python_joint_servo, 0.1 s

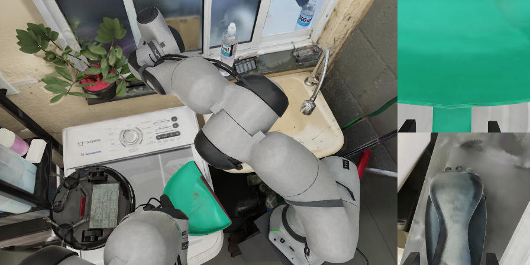R joints 41 48 -43 -84 21 125 -92, 735 -270 148, 11 -21 -97, 99 0 11, 55. L joints -71 21 11 -148 -117 178 145, 259 61 -16, 12 -17 -98, -99 -1 -12, 59. Camera 64 15 987, 39 -24 -89, -52 -85 0
right.servo_j([0.710, 0.832, -0.749, -1.458, 0.363, 2.177, -1.603])
right.gripper.move(0.055)
left.servo_j([-1.239, 0.368, 0.191, -2.588, -2.039, 3.099, 2.527])
left.gripper.move(0.059)

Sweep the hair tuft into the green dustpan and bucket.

right.servo_j([0.712, 0.827, -0.755, -1.456, 0.361, 2.177, -1.604])
left.servo_j([-1.236, 0.368, 0.191, -2.588, -2.037, 3.098, 2.527])
left.gripper.move(0.060)
